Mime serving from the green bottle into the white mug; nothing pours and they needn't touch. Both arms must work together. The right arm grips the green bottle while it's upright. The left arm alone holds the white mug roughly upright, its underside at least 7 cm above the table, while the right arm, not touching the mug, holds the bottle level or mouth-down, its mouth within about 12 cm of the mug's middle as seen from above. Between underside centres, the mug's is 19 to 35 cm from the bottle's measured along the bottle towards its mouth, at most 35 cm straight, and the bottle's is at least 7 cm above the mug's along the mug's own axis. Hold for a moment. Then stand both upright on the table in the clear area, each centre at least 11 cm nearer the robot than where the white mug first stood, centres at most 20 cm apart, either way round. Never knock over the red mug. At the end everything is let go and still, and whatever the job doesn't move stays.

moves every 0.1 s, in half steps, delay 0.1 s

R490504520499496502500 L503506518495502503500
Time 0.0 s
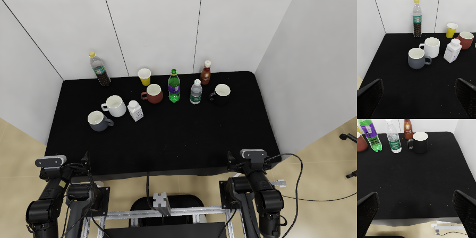C562 R563682312494555583600501506101 L407678308492549587600501509101

R478510542501490504500 L509510534490506506500
R467514565502486507500 L512516553486510506500
R457514577504484507500 L515520565484514506500
R457512577504484507500 L515520566484514506500
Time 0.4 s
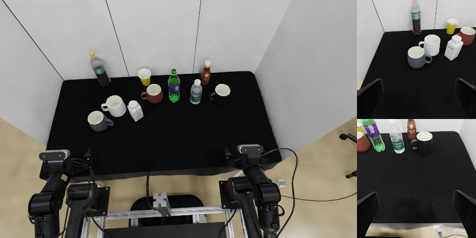C562 R559685319488556582599504512101 L408680314493555583600505505101

R457512579504484507500 L513522566484514504500
R456512581504484507500 L510522567484516504500
R454514583506484508500 L510524569484516504500
R466508561507488506500 L510518553489514501500
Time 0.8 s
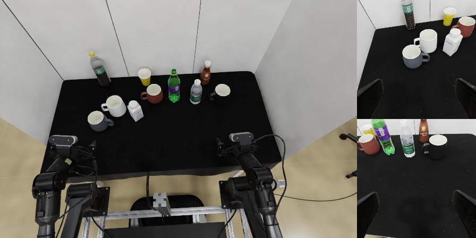C562 R552688331478555581598508521101 L409683324497563578600509497101

R464508561507492504500 L508516552489514501500
R461510564505492504500 L508516558489516501500
R452514574507490506500 L506516568487518501500
R467510559507494504500 L506510554494514500500
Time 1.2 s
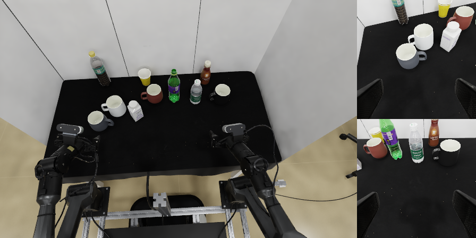C562 R546691341472553580596511526101 L410687332503569572599510487101

R465510559508496502500 L503510555494512500500
R459514563506496502500 L502514559491514502500
R451516571508496502500 L503518569489516501500
R461506556508498502500 L504512553494512500500
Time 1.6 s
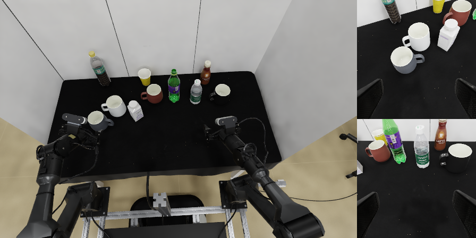C562 R540695350469552580595511530101 L411690341507574567597510478101

R458500559512500501500 L502514552494512500500
R453504564510500501500 L502518559492514500500
R448508575513502499500 L502522567490518499500
R461502558510502501500 L502516552494512500500
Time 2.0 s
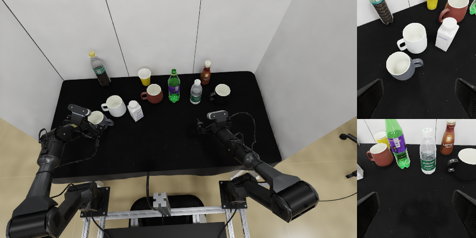C562 R532697359468549581595510531101 L411693349513578561595509469101

R459504557511504499500 L500516552494512498500
R453506562511504499500 L499518556494514498500
R444510572513506497500 L500522566492518498500
R458506555513506499500 L500518550494514498500
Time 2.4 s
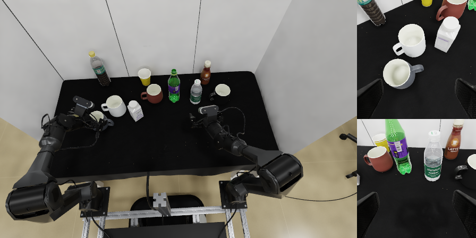C562 R525701368470547583595508530101 L411697358517581556592507461101

R456506554513506497500 L502520546492514498500
R453510557513508497500 L503524549491516495500
R444514567513508497500 L502530559491520495500
R456508552511506499500 L505524543493516496500
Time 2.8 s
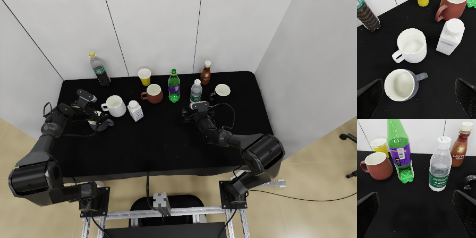C562 R517704377474543586596505527101 L410700367522583551588505453101

R457510550513508497500 L505524543493516496500
R452512553514508496500 L503524547493518494500
R447514556516510496500 L502526551491518493500
R457510548513508497500 L503524542493516494500
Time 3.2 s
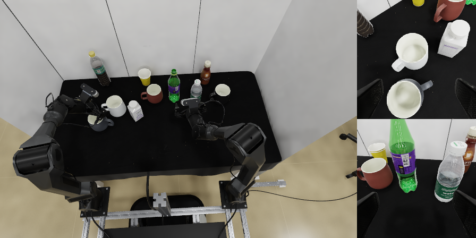C562 R509707385478539589597503523101 L410704375528584547583503444101

R463508542511508497500 L503520534493514494500
R469504535511506499500 L505516526495512495500
R473504530509506498500 L504514522495512495500
R478504525509504498500 L505512518495508495500
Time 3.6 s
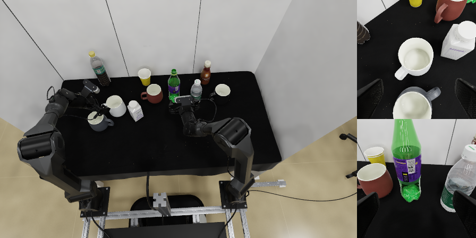C562 R504709390481535592598501520101 L409707381532584543579501439101

R482502520507504498500 L504512514495506495500
R482502518507504498500 L505510512497506495500
R483500516507504498500 L505510512497506495500
R485500517507504498500 L505508512497506495500
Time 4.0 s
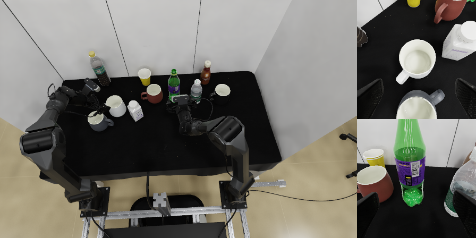C562 R501710393483533593598500518101 L409708383534585541577500436101

R485500515507502498500 L506508510497506495500
R490498512 L505506505497504495500
R493498509 L505506504
R494496507 L506504502
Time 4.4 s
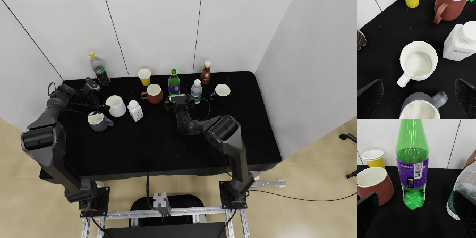C562 R500711394484532593598499518101 L409709385535585540576500435101

R496496505 L506502500
R496494505 L507502498
R497496503 L507502498
R497496503 L504502499
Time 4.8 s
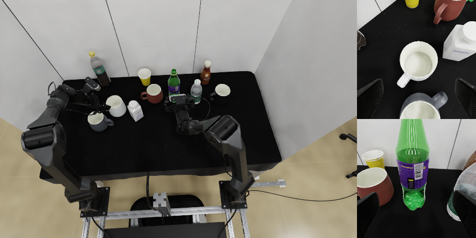C562 R500711395484531594598499517101 L409709385536584540576499435101

hold
hold
hold
hold
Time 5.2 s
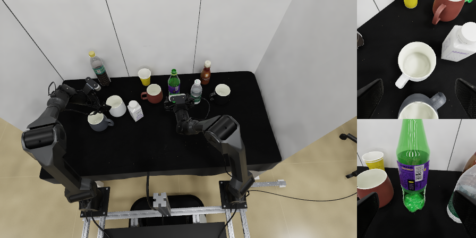C562 R500710395484531594598498517101 L410709384537584539576498435101

hold
R493504523 L509520511
R489510547 L516540523
R485516568 L523558536
R486522579 L531566544501502502500
R487526582 L533568545
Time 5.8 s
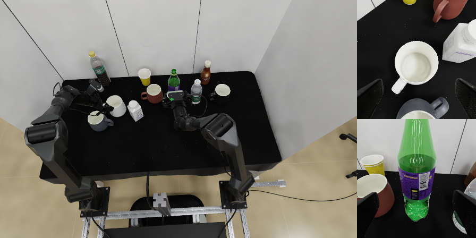C562 R496712404484529594599499517101 L413718388538585537575495434101

R489528582 L533568545
R491526570 L527560537
R493524560 L524550532
R494518542496498499488 L516534525
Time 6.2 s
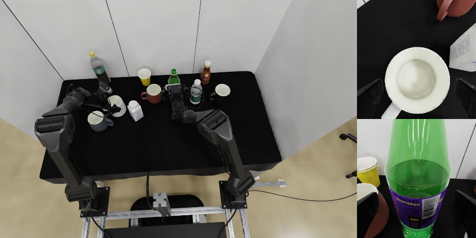C562 R494716416484530594599499517101 L417729393538585536575495434101

R498512531496498499488 L513524520
R501508517498498499460 L508510515504500501460
R504504509498500499460 L506504510504500501460
R505504505498500499460 L505500505504500501460
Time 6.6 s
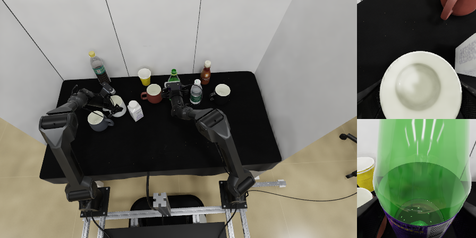C562 R493717420484530594598499517059 L419732395538585537575496434089

R503504503498500499460 L503500505503500503460
R503502503498500499460 L503500505503500503460
R503502503498500499460 L503500505
R503480503 L503478503
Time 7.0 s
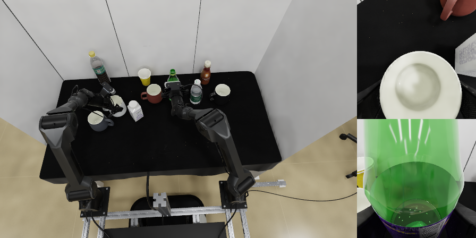C562 R493717420484530594598498518059 L419732395538585537575496434089

R504458501 L501458502
R504416499 L501418498
R505374497 L499380498
R508348492505502504490 L500358494
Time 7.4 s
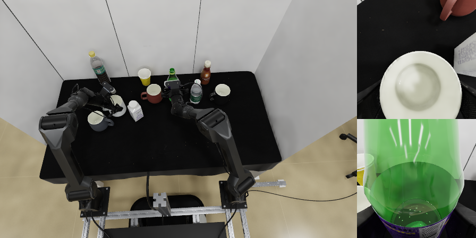C562 R493714419483536592598497519059 L419727395536586536575496434089

R514336487510502507490 L498358485
R511376491511502505490 L498402485
R508420494509502505490 L496440491
R503454497507502504490 L495466496
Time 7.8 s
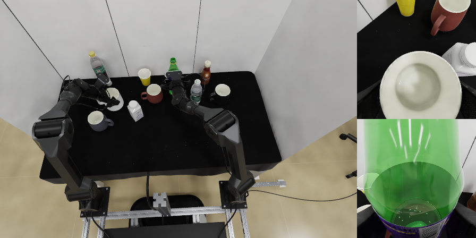C562 R495698418484534593598497518059 L420712393537585536574496433089

R502464499505502504490 L493472502
R502462501507502504490 L495472503
R502462501507502504490 L495472503
R502464501507500504490 L495474503
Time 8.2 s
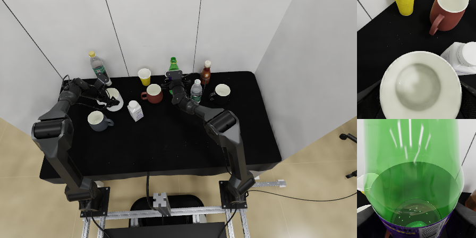C562 R495697418484534593598498518059 L419711392537585536574496433089

R502470501505500504490 L495482503
R502480501 L498490501
R499492502 L498498499
hold
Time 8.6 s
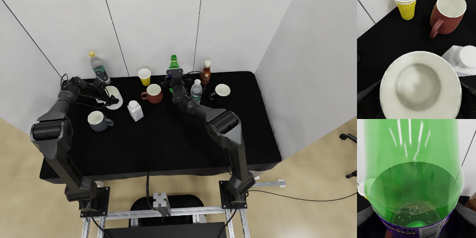C562 R495694418484532593598499518059 L419709393537585538574497433089

hold
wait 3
R499498498504498493490 L497492495
R496496493508498486490 L492486492498500499490
R495494488513496475490 L491476481
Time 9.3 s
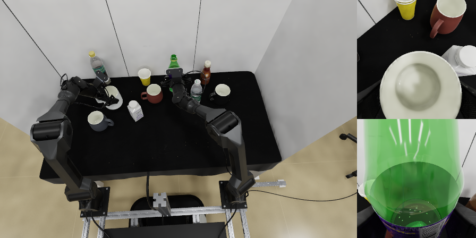C562 R495692418484530594598497518060 L419708392537585538574497433089

R493494481516494465490 L493470473498498499490
R491494474518492457490 L501466467
R489490472521492454490 L506468462
R489484472523492455490 L514474458
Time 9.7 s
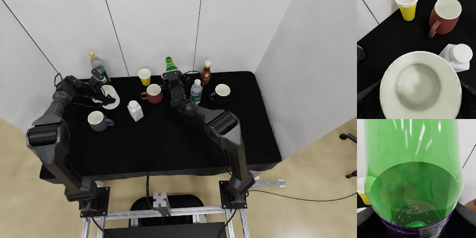C562 R494692416485524596595476521060 L418701388536585539575498434089

R489482472524492453490 L520478458
R489482472526492453490 L527482458
R489482472526492453490 L533484457
R489482472525492455490 L537486458
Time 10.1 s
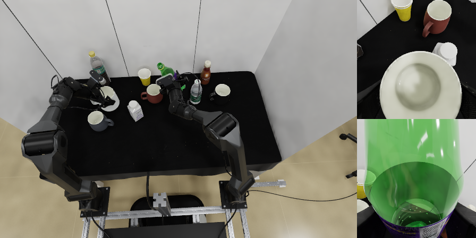C562 R492689412484515598585451521060 L420696382536585539576498435089

R488482470525492455490 L539488459
R488480470526492453490 L541490459
R488480470526492453490 L542494462
R488480470526494453490 L543496464
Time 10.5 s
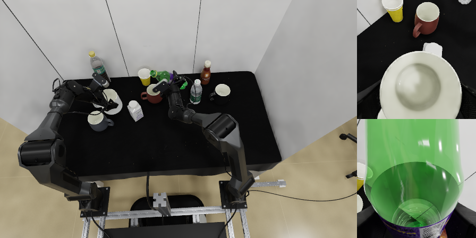C562 R490687408481507598569430518060 L426693375536585538575497434089

R490482470525494455490 L545498467
R490482470525492455490 L546502471
R488482470527492456490 L545504473502500501490
R488480468527492456490 L546508478
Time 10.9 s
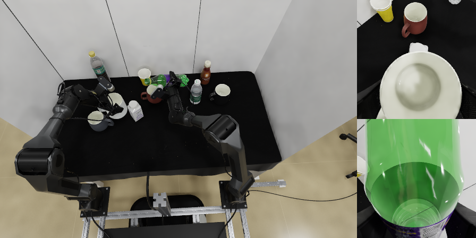C562 R488685404476499597549414511060 L433692369537585537575497434089

R486480467527492456490 L547510480
R488480468527494456490 L549512483502502501490
R488482468527494456490 L550514485
R488482468527494456490 L551518487
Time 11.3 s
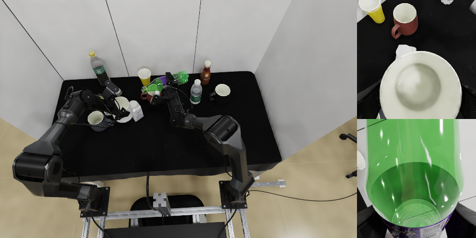C562 R486682400470493595527404501060 L441693365537585537574497433089

R488482470527494458490 L548520491
R490486476521494469490 L534516497502500501490
R493488479517496476490 L529516502
R495490480514496481490 L526516503
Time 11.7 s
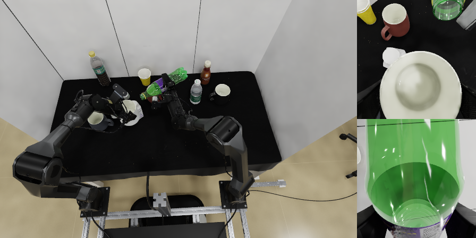C562 R484680397464488592508401490060 L447695363537585536573497432089

R497492482514498481490 L526518503504502501490
R498492485511498482490 L522520502
R498494485510498486490 L519520505
R498494485510500488490 L519522507
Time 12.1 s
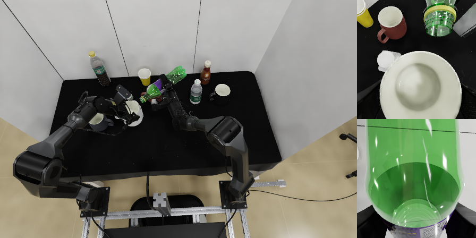C562 R483678396460486591499401485060 L451696362538585537573498431089

R499494487509500490490 L519524507
R499494487507500490490 L517522507
R501494490506500493490 L513520506
R500496492 L509516507
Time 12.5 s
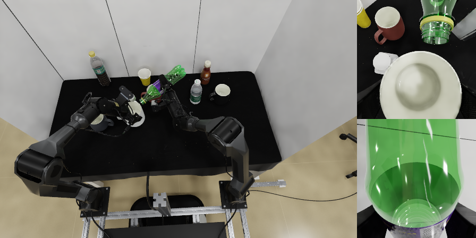C562 R483677395459485590495402482060 L453697362538585537573498431089

R502500492 L505514505
R502502492 L505514505
R502502494 L505512505
R502500494 L505512505
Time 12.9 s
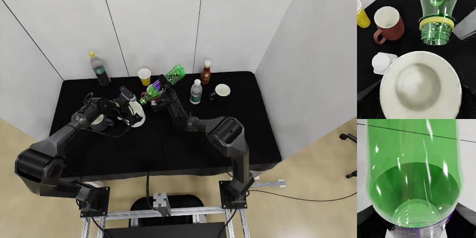C562 R483677394459485590494402481060 L453698363537585537573498432089

R504500495 L503510505
R503500497 L501508502
hold
hold
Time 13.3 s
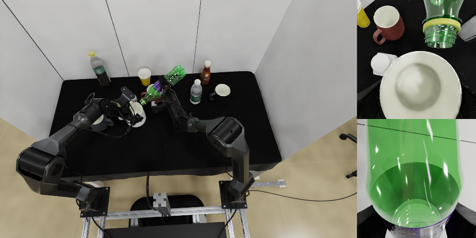C562 R483677394459485590494402481060 L453699363537585537573498432089

hold
hold
R505512497495498505490 L497496497
R512522495487496509490 L491494493
R516532488478494519490 L488496490
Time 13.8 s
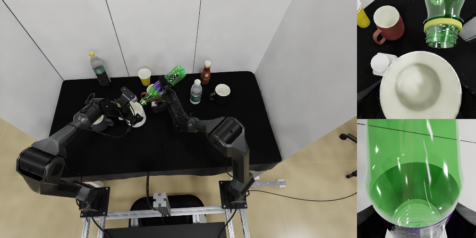C562 R484679393458486590495402482060 L453699363537585537573498432089

R518536486472492525490 L487496488500498500490
R518540482466490532490 L487498488
R516542482464490533490 L489500488501496498490
R514542479461490535490 L491502489
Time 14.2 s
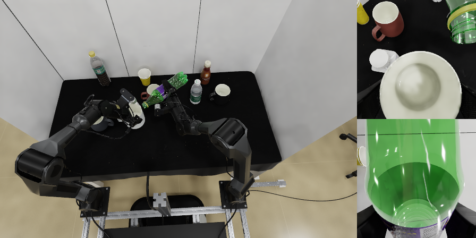C562 R486683389456493590511401497060 L452700361536586536573498432089

R514540479461492535490 L492504492
R513538477461492535490 L496506493502494499490
R511538476461492535490 L497506495503494497490
R507538475461492535490 L500508494503494497490
